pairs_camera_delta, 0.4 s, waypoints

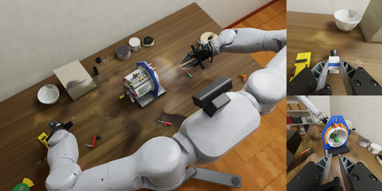R 206 -161 1130, -85 42 31, -29 -87 40, 16. L -443 168 1136, -43 -15 89, 75 -60 26, 25. Camera 1134, 0 -42 -91

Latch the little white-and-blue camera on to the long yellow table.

R: position x=+0 y=+0 z=+0 rotation rx=+0.2 ry=+0.0 rz=+0.0 grip=+1 | L: position x=-59 y=+41 z=-60 rotation rx=-10.5 ry=+6.6 rz=-10.2 grip=-25
